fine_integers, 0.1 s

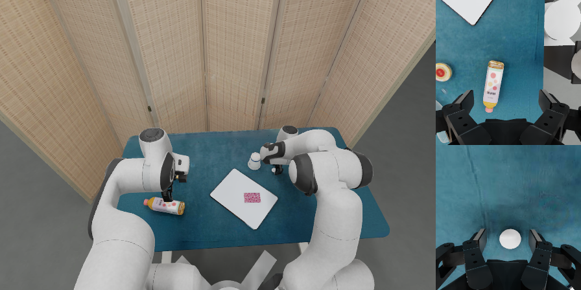R 591 -272 22, 0 0 -100, -100 3 0, 56. L 327 246 306, 0 -1 -100, -100 2 0, 85. Camera -97 76 1112, 62 -2 -78, -3 -100 0
59061,-27214,2201,21884,-22514,-13,5627,32708,24588,30575,21925,-22351,97,8492

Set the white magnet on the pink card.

58744,-26484,2199,21916,-22491,5,5615,32706,24586,30572,21924,-22351,96,8495
